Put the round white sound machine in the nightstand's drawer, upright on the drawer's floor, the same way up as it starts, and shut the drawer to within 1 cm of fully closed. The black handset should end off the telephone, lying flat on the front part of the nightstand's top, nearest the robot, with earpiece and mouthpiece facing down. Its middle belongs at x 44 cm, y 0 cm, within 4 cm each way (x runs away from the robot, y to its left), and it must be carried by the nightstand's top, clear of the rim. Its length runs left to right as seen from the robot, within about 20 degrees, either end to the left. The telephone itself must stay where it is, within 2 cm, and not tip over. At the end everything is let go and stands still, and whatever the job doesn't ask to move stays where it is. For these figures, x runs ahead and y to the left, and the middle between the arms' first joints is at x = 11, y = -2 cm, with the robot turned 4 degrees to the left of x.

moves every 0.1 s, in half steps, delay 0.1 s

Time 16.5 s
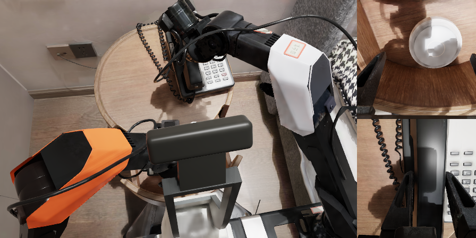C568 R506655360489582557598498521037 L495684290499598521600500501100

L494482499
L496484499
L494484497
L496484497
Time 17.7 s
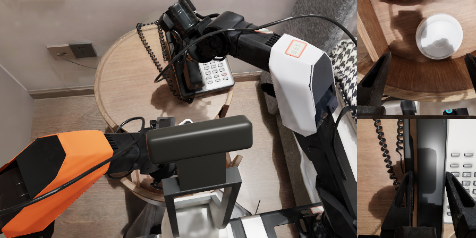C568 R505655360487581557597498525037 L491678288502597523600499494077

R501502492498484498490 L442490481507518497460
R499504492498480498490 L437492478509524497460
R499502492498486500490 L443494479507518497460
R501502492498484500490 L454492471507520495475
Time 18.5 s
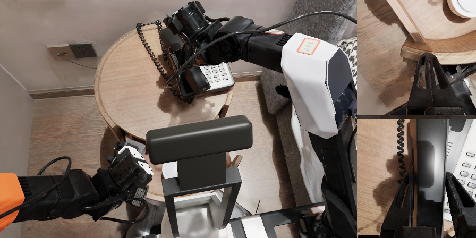C568 R503655355473583550586497551037 L473675276516594531591498459000

R500502490498476500490 L515524428511536496500
R500502490498478500490 L518546459507528497500
R501502492498480498490 L517566485504522499500
R503502494498484498490 L510568500502512502500
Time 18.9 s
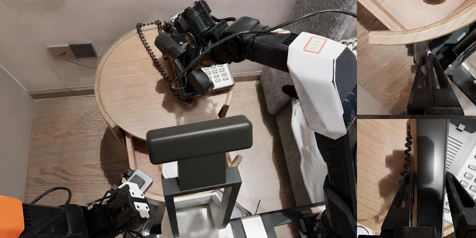C568 R503655352466583544576496565037 L477680266527590534580499440000

R503504492498482500490 L494544519499504504500
R502504490498478498490 L489520541
R502502490498480498490 L485504562
R500502490496480499490 L483502572
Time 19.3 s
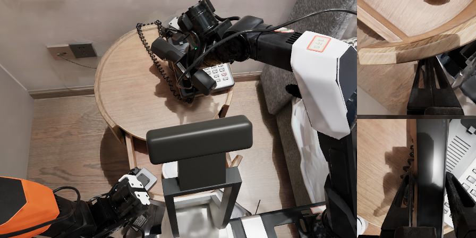C568 R502656350461584538566496575037 L476688269527591531576500435000

R501500494498484500490 L491494574504492499500
R503500496498486498490 L493492582507492497500
R501502492498482498490 L493494584505496495500
R501502494498484500490 L493492582505492495500
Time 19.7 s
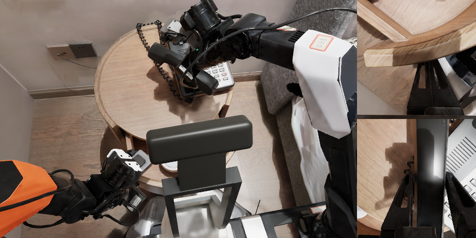C568 R502655348458585532556496583036 L472689280526592529575500434000

R501506494498484500490 L494490588507492495500
R501506492498482498490 L492492590507496497500
R501504492498484498490 L493492584507496497500
R499504492496482497490 L496490577507494495500
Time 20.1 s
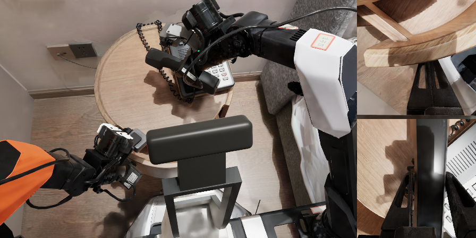C568 R501656346455585527546496589036 L470689293525592530576500435000

R499506492496478497490 L498492565505496495500
R499508492496476499490 L501492551505498495500
R500508490496476499490 L502490543507498495500
R500508490496476497490 L504492531507500495500
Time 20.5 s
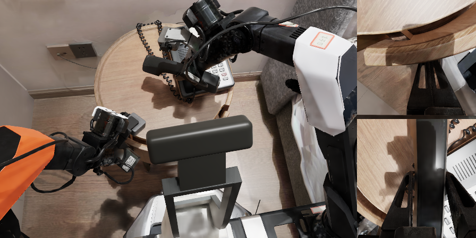C568 R501656344452586518531497595036 L468689302525592530578500437000

R498508487496476497490 L506492523505500497500
R498508489496476497490 L507492520505500497500
R500508490496474497490 L509492520507500497500
R497510483498478500490 L495482493507498495540
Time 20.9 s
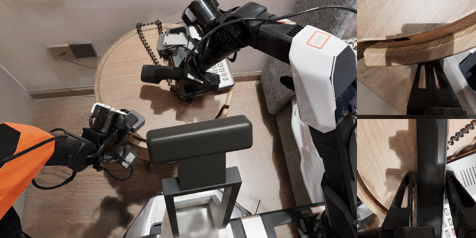C568 R500656341451587508513498599036 L467689303525592530577500437000

R494512477498482500490 L481472468507498495540
R494510475496484499490 L474470455505500497540
R491514462496482499490 L466462453500500500540
R485520448496480497490 L462452461500500500529
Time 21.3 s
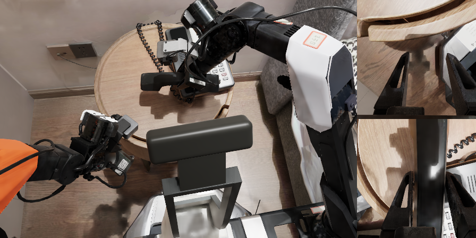C568 R500658338451587503501498600036 L464684298526591533578501437050

R484522442496480497490 L463448469500500498514
R485522450498482500490 L462448473
R486522455498482500490 L460444472
R487524457496482499490 L464444477
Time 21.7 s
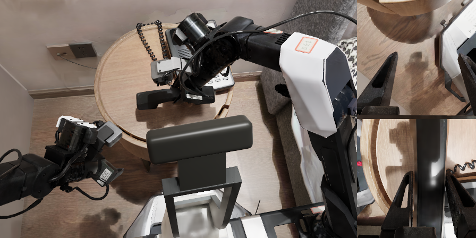C568 R497662329453588496489499599036 L457675291526591531577500436071

R488544463496488499490 L479466490
R489564470 L494488499
R496554475
R501542484
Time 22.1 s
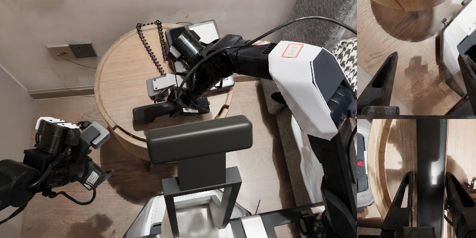C568 R495670323453588492483499599036 L453669289527590534578500437071

R499536494
R501534496
R503532496
R502522498
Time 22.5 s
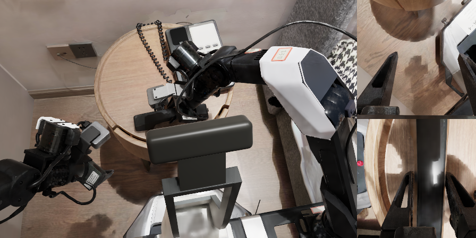C568 R494676321453588492482500598036 L453669289527590533578500437071

R502512498
R502510498498500500537
R502508498498500500537
R504508499498500498530
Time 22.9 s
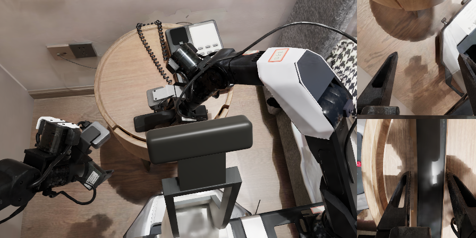C568 R494677322452587492483499598052 L453669289527590533577500437071

R505508497498500498510
R505508497
R505508497
R502506498
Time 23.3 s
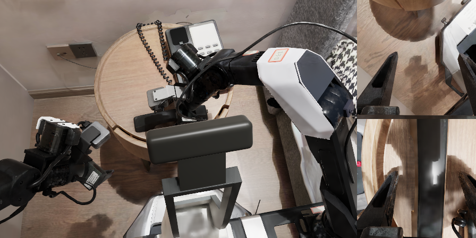C568 R494677321452588492483499598071 L453669289527590533577500437071

R502502498
R502498500
R510472502
R518446503
R529428509
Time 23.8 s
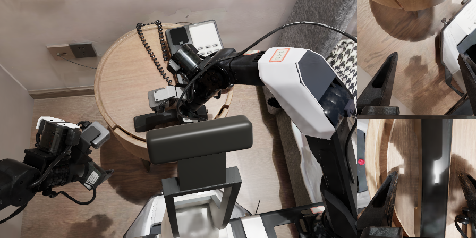C568 R495675321454588491482501598071 L453669289527590533577500437071

R534432514
R534448512
R519472508
R515478505
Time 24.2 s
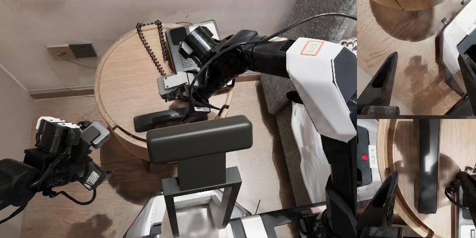C568 R501664323452588492483499598071 L453669289527590533577500437071

R519478506
R521478506
R517478507
R513480504
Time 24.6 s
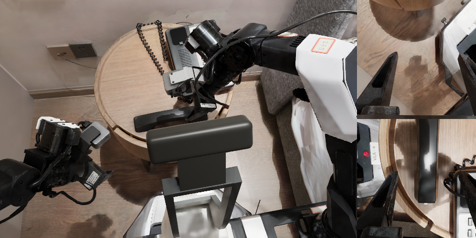C568 R504661323453588492483500598071 L453669289527590533577500437071

R511484504
R511486504
R511486504
R511486504
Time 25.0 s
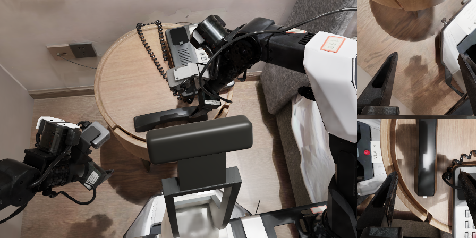C568 R506658324453588492483500598071 L453669289527590533577500437071

R508490501
R504494503
hold
hold
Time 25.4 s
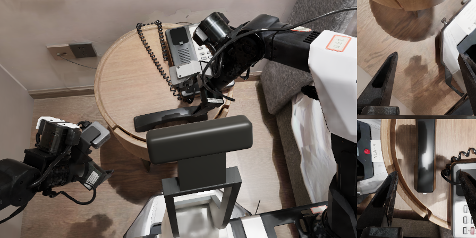C568 R507657324453588492483500598071 L453669289527590533577500437071

hold
hold
hold
hold
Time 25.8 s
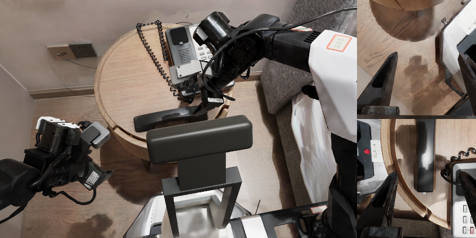C568 R507657324453588492483500598071 L453669289527590533577500437071

hold
hold
hold
hold
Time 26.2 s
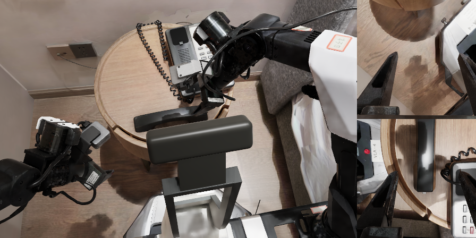C568 R507657324453588492483500598071 L453669289527590533577500437071

hold
hold
hold
hold
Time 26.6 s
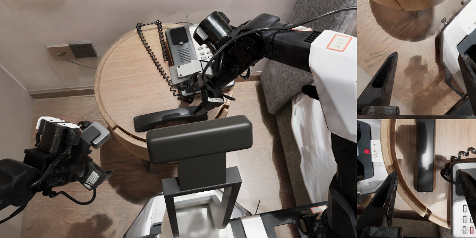C568 R507657324453588492483500598071 L453669289527590533577500437071

done
